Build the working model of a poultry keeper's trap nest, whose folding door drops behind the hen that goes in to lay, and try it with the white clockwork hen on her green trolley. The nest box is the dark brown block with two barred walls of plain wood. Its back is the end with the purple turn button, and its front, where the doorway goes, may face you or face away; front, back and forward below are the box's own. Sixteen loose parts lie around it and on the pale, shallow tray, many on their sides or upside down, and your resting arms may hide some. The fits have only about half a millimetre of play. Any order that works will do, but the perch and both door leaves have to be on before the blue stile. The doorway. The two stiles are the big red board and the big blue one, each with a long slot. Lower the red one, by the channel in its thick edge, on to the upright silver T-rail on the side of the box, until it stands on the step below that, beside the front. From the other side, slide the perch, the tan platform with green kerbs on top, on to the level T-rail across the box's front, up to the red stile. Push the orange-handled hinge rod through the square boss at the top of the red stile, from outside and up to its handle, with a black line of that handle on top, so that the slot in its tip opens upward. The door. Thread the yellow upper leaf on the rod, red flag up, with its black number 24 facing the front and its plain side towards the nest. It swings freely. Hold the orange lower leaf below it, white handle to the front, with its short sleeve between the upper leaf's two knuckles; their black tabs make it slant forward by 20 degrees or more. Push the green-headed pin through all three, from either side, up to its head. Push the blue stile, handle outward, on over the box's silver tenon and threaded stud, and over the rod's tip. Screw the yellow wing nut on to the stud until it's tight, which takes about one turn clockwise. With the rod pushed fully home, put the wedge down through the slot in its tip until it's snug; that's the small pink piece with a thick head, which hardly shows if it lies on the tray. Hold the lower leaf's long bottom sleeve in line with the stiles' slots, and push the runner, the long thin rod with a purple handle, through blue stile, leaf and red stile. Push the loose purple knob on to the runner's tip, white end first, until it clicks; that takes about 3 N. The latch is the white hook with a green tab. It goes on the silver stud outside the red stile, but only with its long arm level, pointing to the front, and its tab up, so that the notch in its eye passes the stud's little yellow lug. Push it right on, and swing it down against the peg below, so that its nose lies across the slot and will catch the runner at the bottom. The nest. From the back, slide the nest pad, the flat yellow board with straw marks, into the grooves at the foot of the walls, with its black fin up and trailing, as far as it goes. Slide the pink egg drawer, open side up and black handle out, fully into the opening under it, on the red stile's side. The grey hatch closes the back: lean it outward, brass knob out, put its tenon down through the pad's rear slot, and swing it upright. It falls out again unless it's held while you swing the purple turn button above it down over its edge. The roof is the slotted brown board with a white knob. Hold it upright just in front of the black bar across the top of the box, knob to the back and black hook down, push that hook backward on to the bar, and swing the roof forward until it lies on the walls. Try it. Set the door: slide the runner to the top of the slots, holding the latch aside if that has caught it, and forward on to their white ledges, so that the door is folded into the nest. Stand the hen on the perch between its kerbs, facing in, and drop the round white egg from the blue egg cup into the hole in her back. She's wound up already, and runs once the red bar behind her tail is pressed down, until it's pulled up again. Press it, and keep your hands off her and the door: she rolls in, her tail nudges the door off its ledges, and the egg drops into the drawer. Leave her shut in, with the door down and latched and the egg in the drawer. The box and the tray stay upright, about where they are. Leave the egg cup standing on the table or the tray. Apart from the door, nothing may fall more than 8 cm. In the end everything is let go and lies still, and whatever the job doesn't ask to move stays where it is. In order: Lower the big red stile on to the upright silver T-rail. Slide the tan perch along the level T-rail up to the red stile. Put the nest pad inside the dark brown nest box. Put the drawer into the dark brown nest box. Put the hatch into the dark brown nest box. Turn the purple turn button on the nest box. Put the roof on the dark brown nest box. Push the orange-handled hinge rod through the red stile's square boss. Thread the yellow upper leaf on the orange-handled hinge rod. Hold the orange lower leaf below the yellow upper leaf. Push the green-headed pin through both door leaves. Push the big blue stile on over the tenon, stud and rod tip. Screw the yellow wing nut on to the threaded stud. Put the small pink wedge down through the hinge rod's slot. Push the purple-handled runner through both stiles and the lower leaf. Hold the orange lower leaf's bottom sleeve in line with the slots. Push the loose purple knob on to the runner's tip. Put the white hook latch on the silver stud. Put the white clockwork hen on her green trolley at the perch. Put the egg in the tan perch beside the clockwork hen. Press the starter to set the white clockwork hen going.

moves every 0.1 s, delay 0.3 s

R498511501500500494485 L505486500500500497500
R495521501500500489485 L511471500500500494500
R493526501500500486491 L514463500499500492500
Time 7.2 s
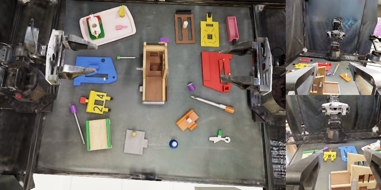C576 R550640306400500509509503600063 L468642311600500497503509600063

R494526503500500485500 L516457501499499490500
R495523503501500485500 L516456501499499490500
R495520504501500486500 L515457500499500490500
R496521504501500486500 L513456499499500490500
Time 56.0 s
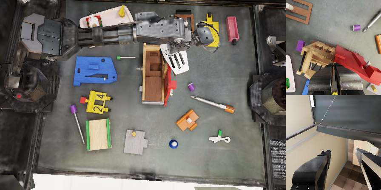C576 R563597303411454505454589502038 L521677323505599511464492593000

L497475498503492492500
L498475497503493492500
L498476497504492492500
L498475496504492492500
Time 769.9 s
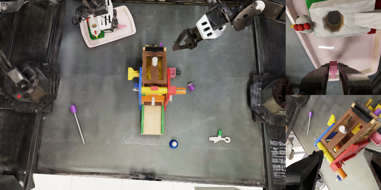C576 R527652324434575494562558553063 L472709377524597503508501400015

R493494479480509506500 L511462487504520493490
R493493479480509505500 L510462487504520492490
R493493478480508505500 L509463487504520492490
R493493479480507505500 L508463486505520491490
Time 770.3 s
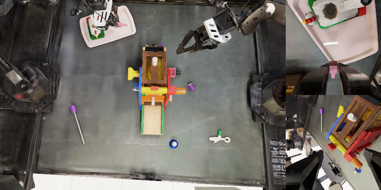C576 R527649318428568486563572530063 L474698372530595499484505401015

R494494480479507504500 L507464486505520492490
R494492481479508504500 L507464485505519492490
R495493481479508503500 L506464485505519491490
R495492482479507503500 L505465484505520491490
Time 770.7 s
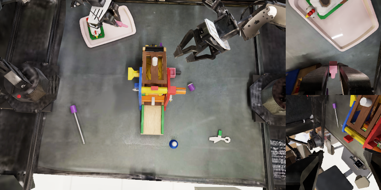C576 R524646312423560478560580505063 L476688366537593495459511409015

R496492483479507503500 L505465484506519491490
R496493484479507502500 L504466484506519490490
R496493485479507502500 L503466483506519490490
R497493486479507502500 L502467484506519490490
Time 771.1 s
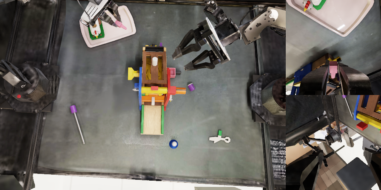C576 R523642307418551473557579478063 L477678360543590490439520423015

R497493487479507502500 L502467484507519490490
R498493488479506501500 L501467483507519490490
R498494488478506501500 L500468483507518490490
R498493488478506501500 L500468483507518489490
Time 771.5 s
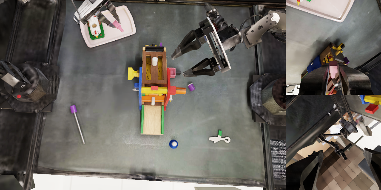C576 R521638303414541470551572453063 L478668353548586485425532442015

R498494489478506500500 L499468482507519489490
R499494490478505500500 L499469483507519489490
R499495491478505500500 L498470482507518489490
R499495492478505500500 L497470482508518489490
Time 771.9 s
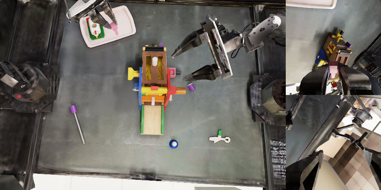C576 R520634300411532468545557432063 L477659346553582479418544464015

R499496493477505499500 L497471482508518489490
R500496493477505499500 L496471482508518489490
R500496493478505499500 L496472483508517488490
R500497494478505499500 L495472483508517488490
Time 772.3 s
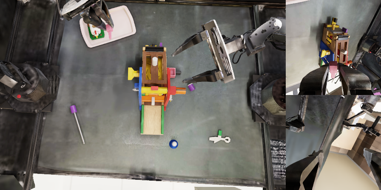C576 R520631298408524467539537416063 L475650339556578474418555488015

R500498495477505499500 L495473482508517488490
R501498496477504499500 L494473482508517488490
R501499496478504498500 L494475483508517488490
R501502496485502498500 L497481489505511491490
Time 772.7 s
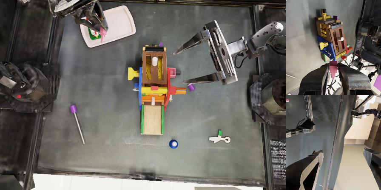C576 R520628297406516469533513406063 L472642332559574468425565511015

R500502496486502499500 L498484491505510492490
R500502497485502499500 L499484491505510492490
R500502497485502498500 L499485491505510492490
R500503496489501498500 L500488494503507494490
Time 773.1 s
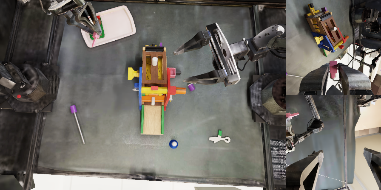C576 R520626297405511472528494404063 L470637326561571464435570528015

R500503496487501498500 L502491494504509494490
R501503496484501498500 L504493493505513493490
R501504497485501498500 L505494495505512494490
R501503497486501499500 L507497496503511495490
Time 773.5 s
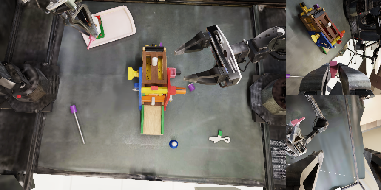C576 R520625298404508474524480405063 L469634323561569461443573539015

R500504497485502498500 L509500497503512495490
R500504498484502498500 L510501498503513495490
R500504497488501498500 L509500499502509496490
R500505497493500499500 L507498500501504498490
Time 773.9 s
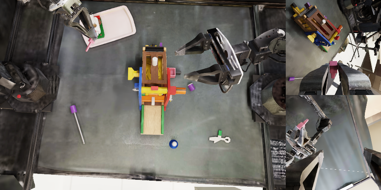C576 R520624298403505476521464409063 L469634320558568455454573551015

R500505496497499499500 L506496501
R500505496 L505496501
R500506496 L504497502
R500506496 L504498503
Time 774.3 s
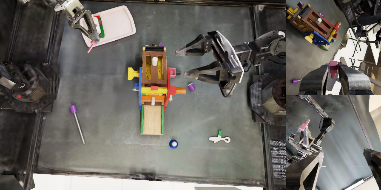C576 R520624298403504477519456412063 L470634320556567452460573555015

R500506496 L504498502
R500505496 L505498503
R500505496 L505498503
R500503497 L504497502
R500503497 L504497502
R500503497 L504497502
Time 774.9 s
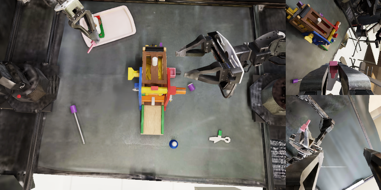C576 R521625298403504477519456412063 L471634320556567452460573556015

R500503498 L504498502
R500503497 L504498503
R499503498 L504498502
R499503498 L504497502
R499503498 L504497502
R499503498 L504498503
R499503498 L504497502
R499503498 L504498502
R499503499 L504497502
R499503499 L504497502
R499503498 L504498503
R499504498 L504498502
R499503499 L504498503
R499503498 L504498502
R500503499491501499500 L508500500502507496490
R500502500483502498500 L511502497504514493490
R501502501478503498500 L513504495504519492490
R502502502477504498500 L513504494503520492490
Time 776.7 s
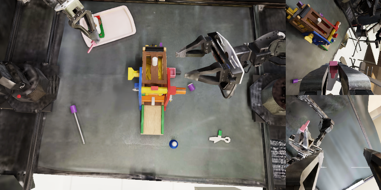C576 R521625298403504477519454413063 L471634319556567452462573557015

R502503503477504498500 L514504494503520491490
R502503503477504498500 L514504493502520490490
R502504503477504498500 L514503493502519489490
R502505502476504498500 L514503493502519489490
